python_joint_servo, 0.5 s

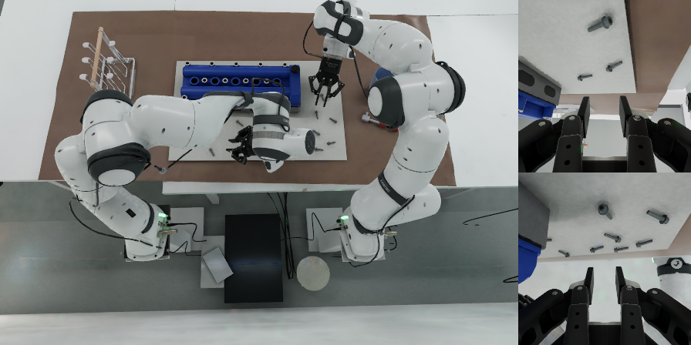R joints 4 24 4 -100 17 78 20, 412 -251 97, -76 19 -62, -23 -97 -1, 27. L joints -41 13 -37 -117 31 84 15, 232 81 109, 23 72 -66, -97 24 -7, 33. Camera -181 -22 1149, 29 0 -96, 0 -100 0
right.servo_j([0.068, 0.422, 0.074, -1.753, 0.302, 1.360, 0.356])
right.gripper.move(0.027)
left.servo_j([-0.722, 0.226, -0.651, -2.048, 0.550, 1.464, 0.260])
left.gripper.move(0.033)

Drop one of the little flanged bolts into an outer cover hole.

right.servo_j([0.071, 0.424, 0.074, -1.754, 0.305, 1.362, 0.360])
left.servo_j([-0.767, 0.327, -0.660, -2.029, 0.643, 1.456, 0.303])
left.gripper.move(0.034)
